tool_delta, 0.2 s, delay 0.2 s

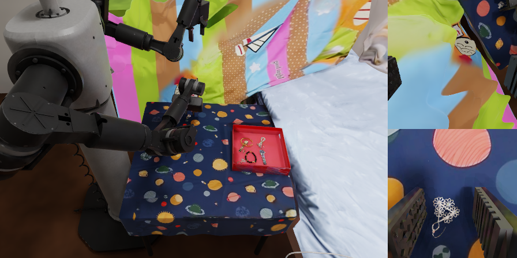R -18 841 985, 10 91 41, 97 0 -22, 35. L 15 507 1169, 0 100 2, -61 2 -79, 80. Camera 866, 0 70 71, 100 0 0

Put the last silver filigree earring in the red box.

R498501504500500500499 L500500500
